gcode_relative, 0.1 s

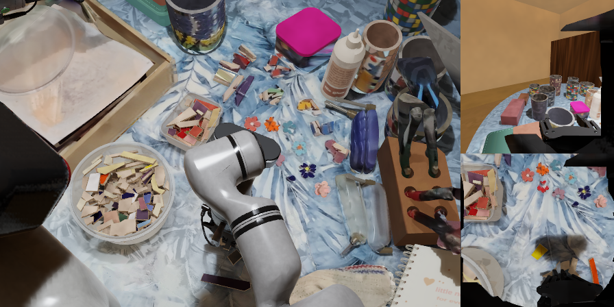R 270 -93 20, 0 0 -100, 27 -96 0, 8. L 426 311 241, 92 -29 -27, -30 -95 1, 62. Camera 70 -263 959, 31 27 -91, 65 -76 0

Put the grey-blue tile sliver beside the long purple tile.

T1 G91 G1 X-0.1 Y0.5 Z7.7 A0.0 B0.0 C0.0 S3.6
